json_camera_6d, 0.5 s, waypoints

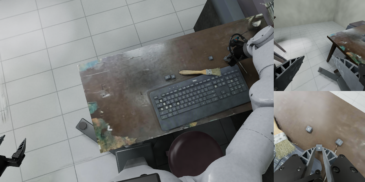R 435 -160 1022, -20 7 98, 64 -75 18, 15. L -452 181 785, 11 -63 77, 99 13 -4, 78. Camera 990, 0 -24 -97
{"right": {"position": [0.435, -0.160, 1.022], "rotation": [-0.743, -0.661, -0.103, 0.639, -0.747, 0.183], "gripper": 0.015}, "left": {"position": [-0.452, 0.181, 0.785], "rotation": [0.075, -0.764, -0.641, 0.991, 0.130, -0.039], "gripper": 0.078}}

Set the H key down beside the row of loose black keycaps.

{"right": {"position": [0.438, -0.174, 0.971], "rotation": [-0.741, -0.663, -0.107, 0.642, -0.746, 0.178], "gripper": 0.000}, "left": {"position": [-0.452, 0.181, 0.785], "rotation": [0.075, -0.764, -0.641, 0.991, 0.130, -0.039], "gripper": 0.078}}
